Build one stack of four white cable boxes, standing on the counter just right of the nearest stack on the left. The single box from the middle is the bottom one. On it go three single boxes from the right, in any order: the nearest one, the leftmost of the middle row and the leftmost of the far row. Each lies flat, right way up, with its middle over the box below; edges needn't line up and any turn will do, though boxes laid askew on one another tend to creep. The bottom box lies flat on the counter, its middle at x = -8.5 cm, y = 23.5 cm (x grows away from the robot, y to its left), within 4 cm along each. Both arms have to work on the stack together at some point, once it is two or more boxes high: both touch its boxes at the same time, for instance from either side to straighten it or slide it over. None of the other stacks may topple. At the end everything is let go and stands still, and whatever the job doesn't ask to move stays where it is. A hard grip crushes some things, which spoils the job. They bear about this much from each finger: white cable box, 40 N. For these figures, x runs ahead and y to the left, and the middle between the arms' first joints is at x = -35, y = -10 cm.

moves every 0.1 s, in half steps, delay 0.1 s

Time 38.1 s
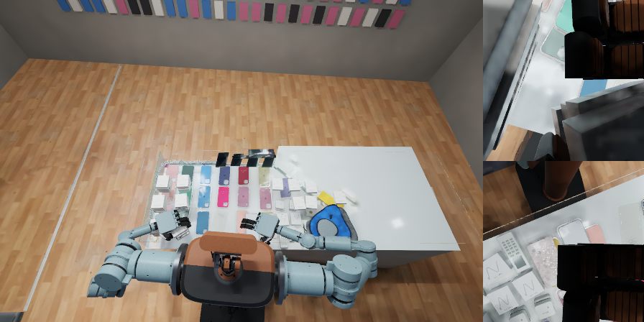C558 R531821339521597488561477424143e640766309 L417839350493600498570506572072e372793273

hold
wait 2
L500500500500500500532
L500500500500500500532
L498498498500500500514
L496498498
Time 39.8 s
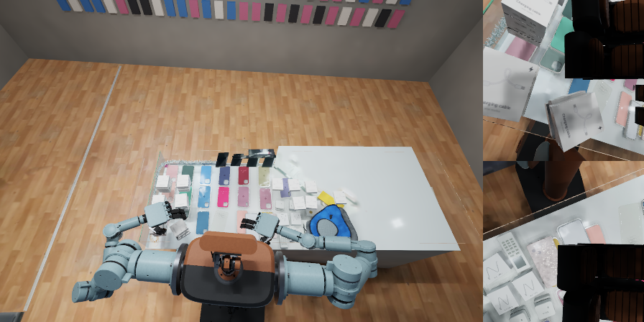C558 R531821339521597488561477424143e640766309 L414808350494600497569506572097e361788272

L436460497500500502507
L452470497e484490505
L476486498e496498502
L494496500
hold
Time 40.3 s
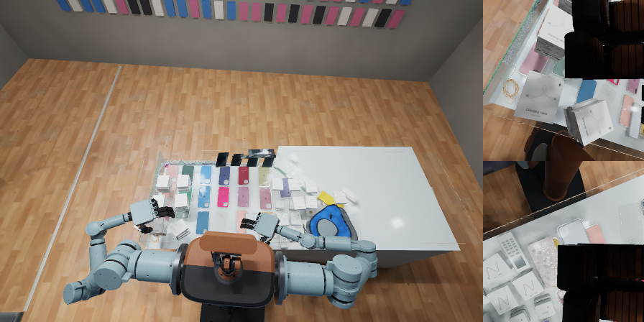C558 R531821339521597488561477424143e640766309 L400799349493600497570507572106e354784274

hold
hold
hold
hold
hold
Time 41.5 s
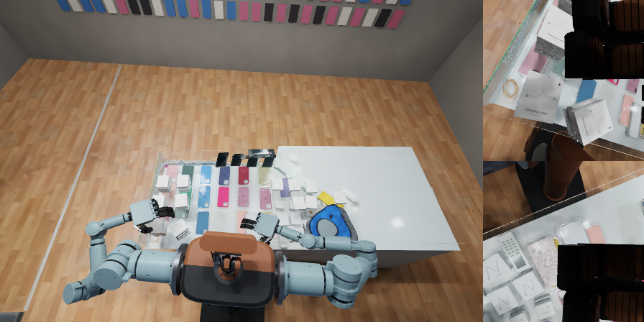C558 R531821339521597488561477424143e640766309 L400799349493600497570507571106e354784274

done
